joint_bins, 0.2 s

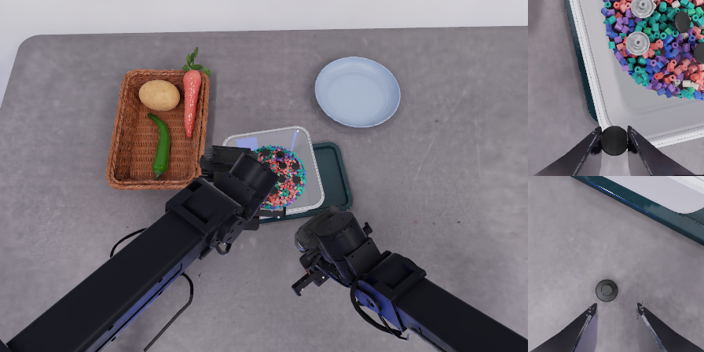R joints 34 92 49 -16 1 -2, 306 -97 46, 41 28 -87, 58 -82 1, 23. L joints -38 113 92 -51 -14 -32, 371 48 109, 38 -2 -92, -9 -100 -2, 15. Camera 143 4 774, 40 -1 -92, -4 -100 0

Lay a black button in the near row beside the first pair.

129 130 128 133 129 129 67 128 102 81 150 131 136 0
